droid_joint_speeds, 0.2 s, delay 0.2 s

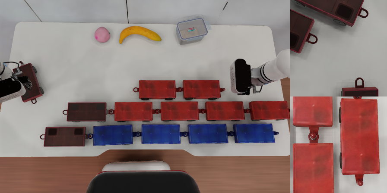R joints 40 69 -127 -63 -101 -69 103, 384 -384 113, 11 0 -99, 99 -1 11, 35. L joints -47 -72 126 49 102 80 -31, 373 404 126, -3 8 -100, -39 92 8, 34. Camera 149 -8 858, 25 -3 -97, -2 -100 3

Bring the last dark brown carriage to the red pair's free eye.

[0.04, 0.04, -0.05, -0.44, -0.13, -0.02, 0.50, 0.46, 0.21, -0.02, 0.05, 0.33, 0.07, -0.13, -0.22, 0.46]
